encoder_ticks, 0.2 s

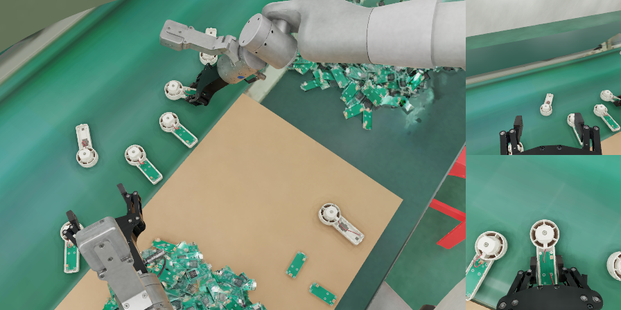R joints 65 13 -97 -39 78 27 7, 627 -62 22, 46 35 -82, 59 -81 -1, 26. L joints 20 14 1 -120 -11 23 -4, 467 219 215, 96 -15 -24, -16 -99 -2, 71. Camera 219 182 804, 29 -25 -92, -65 -76 0
2783,2198,946,1603,2930,2357,2131,26,2271,2202,2054,682,1919,2310,2007,71

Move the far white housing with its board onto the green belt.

2780,2196,946,1603,2932,2358,2120,40,2271,2202,2054,682,1919,2310,2007,71
